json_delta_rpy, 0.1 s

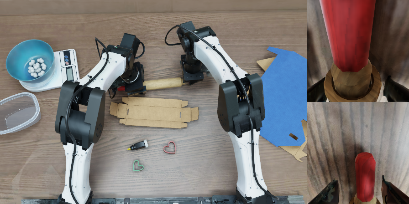R 446 -110 31, -1 0 -100, -100 -7 1, 40. L 428 68 15, 2 -31 -95, 99 11 -1, 52. Camera 26 22 900, 36 0 -93, -2 -100 -1

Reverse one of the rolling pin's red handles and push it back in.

{"right": {"position": {"x": -0.3, "y": -0.2, "z": -0.1}}, "left": {"position": {"x": -0.3, "y": 0.1, "z": 0.2}}}
